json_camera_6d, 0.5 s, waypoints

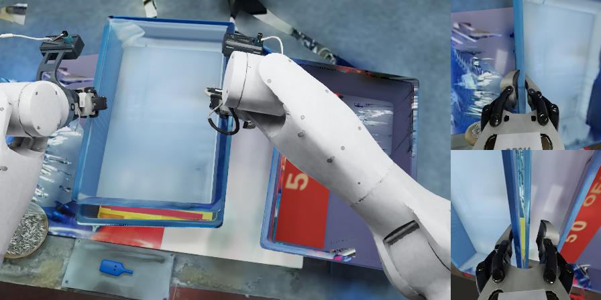R 15 -72 861, -14 6 99, 98 15 13, 46. L -245 -93 874, 21 -16 97, 98 -1 -21, 5. Camera 891, 0 -39 -92
{"right": {"position": [0.015, -0.072, 0.861], "rotation": [0.140, -0.987, 0.078, 0.980, 0.149, 0.134], "gripper": 0.046}, "left": {"position": [-0.245, -0.093, 0.874], "rotation": [-0.043, -0.988, -0.151, 0.977, -0.010, -0.214], "gripper": 0.005}}

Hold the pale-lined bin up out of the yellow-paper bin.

{"right": {"position": [0.012, -0.071, 0.860], "rotation": [0.134, -0.988, 0.079, 0.980, 0.144, 0.138], "gripper": 0.028}, "left": {"position": [-0.245, -0.093, 0.874], "rotation": [-0.043, -0.988, -0.151, 0.976, -0.009, -0.218], "gripper": 0.000}}
